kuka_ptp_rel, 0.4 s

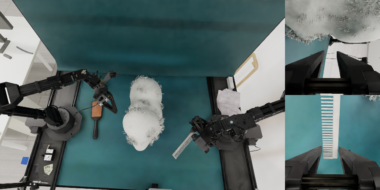R joints 19 -39 55 -7 54 -24, -53 -257 149, -2 35 -93, 68 69 25, 26. L joints 32 -22 37 -64 69 24, 8 134 275, -57 -66 -49, -55 -14 82, 17. Camera -256 8 1010, 43 1 -90, 5 -100 2

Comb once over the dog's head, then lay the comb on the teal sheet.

R: PTP_REL {A1 -0.85, A2 -4.47, A3 -10.29, A4 -10.85, A5 3.51, A6 10.62}
R: GRIP(15.6)
L: PTP_REL {A1 -3.20, A2 9.16, A3 -26.55, A4 12.35, A5 11.61, A6 -24.62}
L: GRIP(26.3)
